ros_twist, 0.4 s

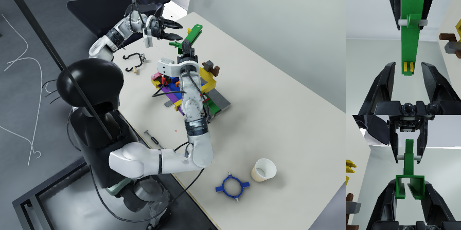R 349 25 361, 61 79 0, -2 2 100, 26. L 373 88 361, 47 -88 3, 2 -2 -100, 37. Camera -35 -357 824, 34 40 -85, 76 -65 0

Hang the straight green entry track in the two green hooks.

right_twist: {linear: {x: 0.000, y: 0.000, z: 0.000}, angular: {x: 0.00, y: 0.00, z: 0.00}}
right_gripper: {position: 0.000}
left_twist: {linear: {x: -0.002, y: 0.000, z: -0.001}, angular: {x: -0.01, y: -0.01, z: 0.00}}
left_gripper: {position: 0.038}
